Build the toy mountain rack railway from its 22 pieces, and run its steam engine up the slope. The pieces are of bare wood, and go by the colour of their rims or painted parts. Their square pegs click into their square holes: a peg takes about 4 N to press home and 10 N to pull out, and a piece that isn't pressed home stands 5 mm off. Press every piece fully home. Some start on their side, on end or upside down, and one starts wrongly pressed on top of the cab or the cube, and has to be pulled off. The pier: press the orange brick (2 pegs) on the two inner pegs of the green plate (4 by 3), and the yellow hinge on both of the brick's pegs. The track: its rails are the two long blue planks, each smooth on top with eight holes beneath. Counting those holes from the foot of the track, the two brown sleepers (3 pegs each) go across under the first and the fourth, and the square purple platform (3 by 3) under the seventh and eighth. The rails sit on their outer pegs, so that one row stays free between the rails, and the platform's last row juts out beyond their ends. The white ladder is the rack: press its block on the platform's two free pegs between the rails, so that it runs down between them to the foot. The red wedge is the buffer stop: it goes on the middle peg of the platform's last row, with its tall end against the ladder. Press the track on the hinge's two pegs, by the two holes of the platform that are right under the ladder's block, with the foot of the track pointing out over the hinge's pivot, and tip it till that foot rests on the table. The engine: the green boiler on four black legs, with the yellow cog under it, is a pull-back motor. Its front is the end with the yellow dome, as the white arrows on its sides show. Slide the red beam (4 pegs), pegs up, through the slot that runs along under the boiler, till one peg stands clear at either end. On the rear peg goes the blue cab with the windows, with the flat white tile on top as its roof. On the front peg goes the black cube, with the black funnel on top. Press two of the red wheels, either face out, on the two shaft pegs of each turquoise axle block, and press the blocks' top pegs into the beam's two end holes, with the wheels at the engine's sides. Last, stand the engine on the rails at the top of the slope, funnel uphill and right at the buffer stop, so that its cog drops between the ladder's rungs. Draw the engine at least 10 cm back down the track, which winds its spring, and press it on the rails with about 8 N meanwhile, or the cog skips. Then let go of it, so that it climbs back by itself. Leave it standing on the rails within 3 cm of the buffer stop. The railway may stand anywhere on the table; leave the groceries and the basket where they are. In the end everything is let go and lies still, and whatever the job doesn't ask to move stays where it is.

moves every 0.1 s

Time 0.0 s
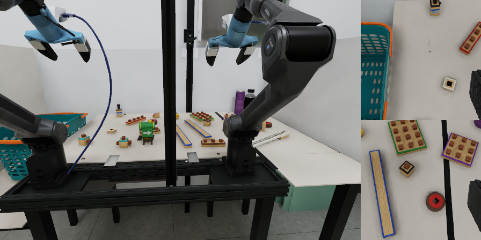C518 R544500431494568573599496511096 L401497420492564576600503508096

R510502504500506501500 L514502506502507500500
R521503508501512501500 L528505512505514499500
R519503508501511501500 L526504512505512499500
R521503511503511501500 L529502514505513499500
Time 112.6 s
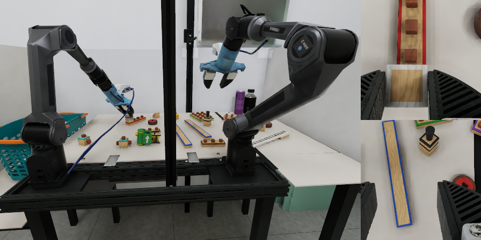C518 R536522433487575565598502517046 L432566477531581550585500448030

L501519489495501504490
L500518489493501504490
L498518490491501503490
L498517490492502500490
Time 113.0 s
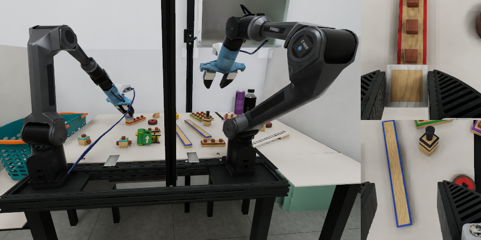C518 R536522433487575565598502517046 L432566477529582550586500450030

L499517490494503498490
L500517489495503500490
L501516489496503502490
L501516489495502502490
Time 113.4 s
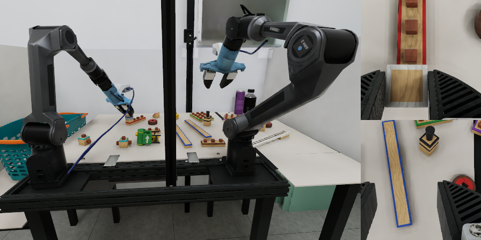C518 R536522433487575565598502517046 L432566477531581549586499448030

L500517489495502502490
L500507495498501501490
L501497500501500500490
L500498499
hold
hold
L501500498
L501500498
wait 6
L501500499500501501529
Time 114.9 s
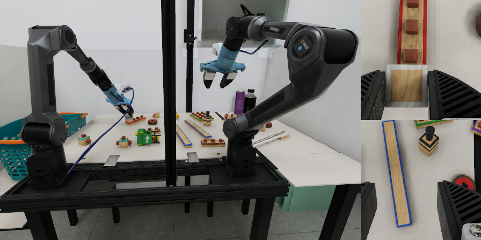C518 R536522433487575565598502517046 L432566477530581550586500449032

L501500499500501501529
L501500499500501500525
L501498501500500500507
L501498501
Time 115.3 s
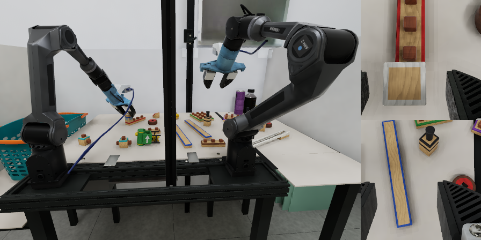C518 R536522433487575565598502517046 L432566476530582549585500448058

L501498501
L501498501
L500498502
L500498501
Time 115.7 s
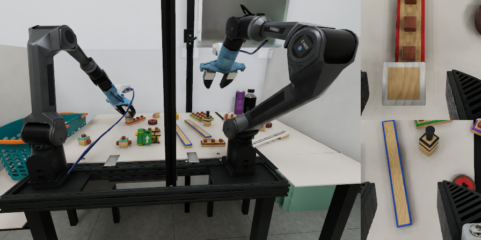C518 R536522433487575565598502517046 L432566476530582549585500448058

hold
hold
hold
R486505500502493502513 L500489500
R471509500504486505513 L500479500
